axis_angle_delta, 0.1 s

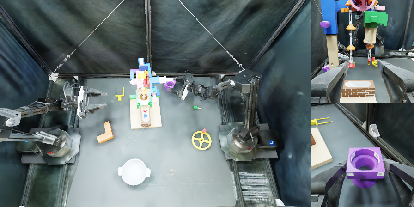R 343 -128 46, 43 87 -25, 90 -44 1, 58. L 148 205 243, 3 -98 19, -100 -2 5, 48. Camera -251 -6 1043, 43 -2 -90, -2 -100 2

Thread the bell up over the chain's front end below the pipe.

right position: 0.3 0.7 -0.1; rotation: 0.57 0.79 -0.25 0.5; gripper: 5.9
left position: 0.0 0.0 0.0; gripper: 4.8
